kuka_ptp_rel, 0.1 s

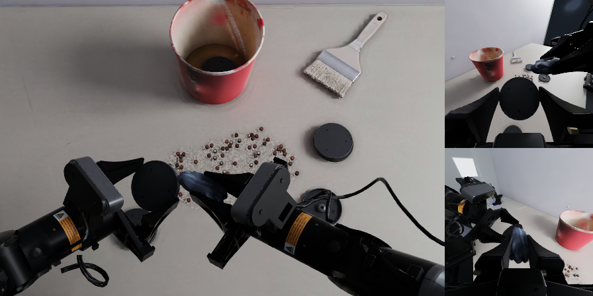R joints 55 75 -28 -5 -26 10, 206 18 232, 51 82 -27, 83 -55 -10, 27. L joints -30 62 -17 49 -25 -39, 222 95 198, 60 -70 -38, -76 -65 -1, 73. Camera -2 -8 850, 40 1 -92, 0 -100 -1

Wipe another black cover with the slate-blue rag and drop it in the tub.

R: PTP_REL {A1 -0.69, A2 0.24, A3 -0.05, A4 -2.31, A5 -0.02, A6 -5.34}
R: GRIP(0.0)
L: PTP_REL {A1 -0.40, A2 0.77, A3 -0.09, A4 0.89, A5 -0.06, A6 3.30}
L: GRIP(32.4)
